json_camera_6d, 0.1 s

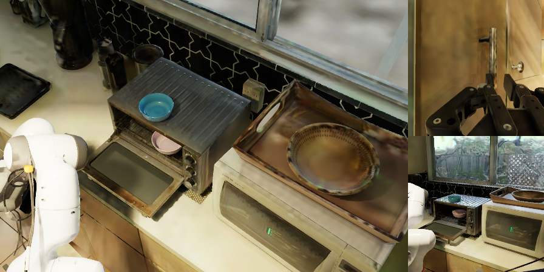R -565 236 1729, 62 30 72, -48 88 5, 24. Camera 1579, 0 -66 -75
{"arm": {"position": [-0.565, 0.236, 1.729], "rotation": [0.620, 0.374, -0.690, -0.477, 0.878, 0.047], "gripper": 0.024}}

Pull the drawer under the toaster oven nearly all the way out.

{"arm": {"position": [-0.560, 0.233, 1.741], "rotation": [0.629, 0.372, -0.683, -0.470, 0.881, 0.048], "gripper": 0.024}}
